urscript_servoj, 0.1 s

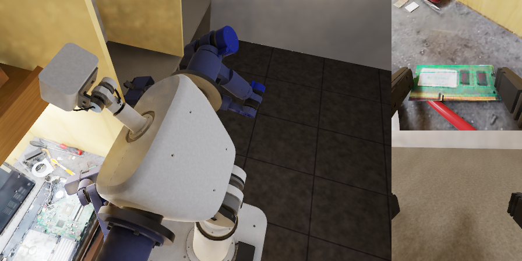R joints -88 73 110 -132 29 29 -5, 444 -441 65, 93 -2 -37, -1 -100 2, 82. L joints 43 107 -43 -92 6 62 2, 406 -36 20, 49 -54 -69, -75 -66 -1, 62. Camera -162 294 1058, 17 -53 -83, -95 -30 0
servoj([-1.5413, 1.2664, 1.9216, -2.3029, 0.5015, 0.5072, -0.0789]) # right
rq_move(0) # right
servoj([0.7540, 1.8702, -0.7575, -1.5979, 0.1050, 1.0882, 0.0397]) # left
rq_move(63) # left

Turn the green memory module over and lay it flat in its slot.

rq_move(95) # left
